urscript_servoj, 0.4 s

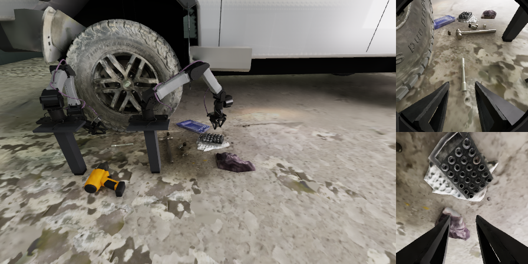R joints -60 158 107 -37 -1 -93, 236 -637 166, 2 -1 -100, 55 -83 2, 43. L joints 16 161 56 0 58 107, 256 153 139, 10 -85 -52, -99 -11 0, 45. Camera -878 -454 789, 86 -4 -51, -4 -100 0
servoj([-1.0424, 2.7642, 1.8671, -0.6502, -0.0170, -1.6319]) # right
rq_move(132) # right
servoj([0.2748, 2.8100, 0.9845, 0.0051, 1.0087, 1.8684]) # left
rq_move(127) # left

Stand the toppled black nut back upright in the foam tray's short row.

halt
